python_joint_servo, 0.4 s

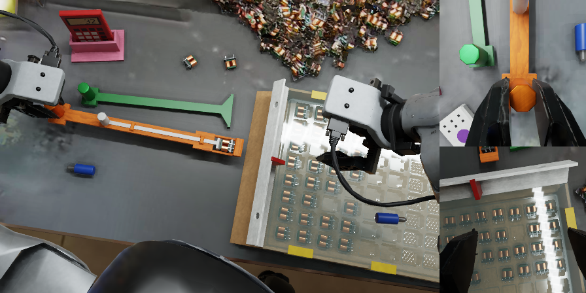R joints -81 -43 66 22 30 22 69, 319 -39 116, -10 52 -85, 99 17 -2, 79. L joints 10 95 -15 27 -36 -26 -65, 174 338 60, 12 -42 -90, -96 -29 1, 18. Camera 100 17 724, 20 11 -97, 47 -88 0
right.servo_j([-1.416, -0.758, 1.154, 0.376, 0.529, 0.381, 1.203])
right.gripper.move(0.079)
left.servo_j([0.183, 1.660, -0.262, 0.468, -0.624, -0.458, -1.131])
left.gripper.move(0.018)

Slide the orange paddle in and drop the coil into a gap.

right.servo_j([-1.356, -0.706, 1.159, 0.574, 0.486, 0.211, 1.218])
right.gripper.move(0.080)
left.servo_j([0.082, 1.627, -0.282, 0.452, -0.578, -0.387, -1.164])
left.gripper.move(0.000)
